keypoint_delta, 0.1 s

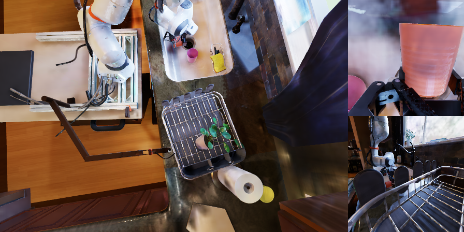R 54 1140 701, -1 100 1, -15 -1 99, 60. Camera 965, -1 99 14, 100 1 0

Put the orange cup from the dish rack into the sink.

R500503504493500536506502458
